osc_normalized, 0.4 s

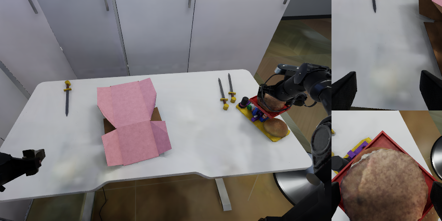R 429 -466 130, 46 -19 -87, -38 -93 0, 99. L 197 325 216, 71 9 -70, 12 -99 -1, 70. Camera -15 -10 607, 65 -5 -76, -7 -100 0

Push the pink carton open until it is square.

[-0.062, 0.023, 0.204, -0.019, -0.004, 0.007, -1.00, 0.422, -0.148, 0.060, -0.129, -0.155, -0.098, 1.00]
